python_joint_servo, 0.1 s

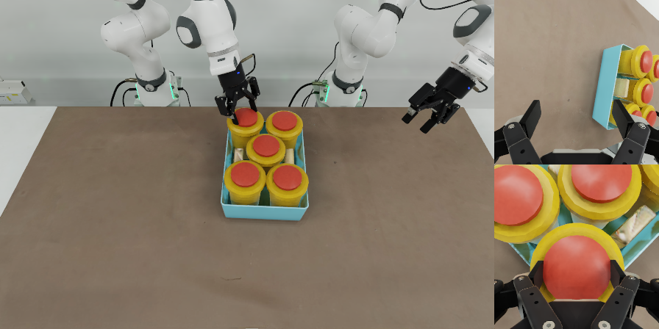R joints 38 -14 6 -144 0 155 3, 383 -19 166, 31 30 -90, 69 -73 0, 76. L joints -64 -54 63 -136 22 127 -23, 494 427 245, 32 -50 -81, 12 -82 56, 88. Camera 1077 -23 868, -59 1 -81, 0 100 1
right.servo_j([0.659, -0.250, 0.111, -2.508, -0.007, 2.702, 0.051])
right.gripper.move(0.076)
left.servo_j([-1.111, -0.949, 1.098, -2.374, 0.379, 2.214, -0.409])
left.gripper.move(0.088)

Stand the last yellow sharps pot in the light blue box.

right.servo_j([0.656, -0.217, 0.113, -2.482, -0.006, 2.701, 0.065])
right.gripper.move(0.035)
